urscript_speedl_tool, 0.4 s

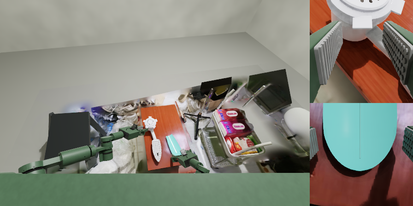R 170 981 309, -18 86 49, 93 -1 36, 79. L -76 909 466, 52 67 52, 82 -23 -53, 40. Base. Camera 1010, 0 79 62, 100 0 0

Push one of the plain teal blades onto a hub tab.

speedl(in_tool([-0.009, 0.000, 0.013, -0.02, -0.01, 0.00]), a=5) # right
rq_move(40) # right
speedl(in_tool([0.000, 0.000, 0.000, 0.00, 0.00, 0.00]), a=5) # left
rq_move(128) # left
set_base([0.000, 0.000, 0.000])
